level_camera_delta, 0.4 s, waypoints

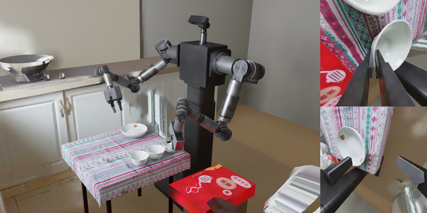R -297 746 1971, 30 90 -30, -62 43 66, 79. L 77 824 1569, -11 88 46, -22 -47 85, 4. Camera 878, 0 34 94, 100 0 0

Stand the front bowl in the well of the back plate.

R502502499500500500501 L493454517499501500496
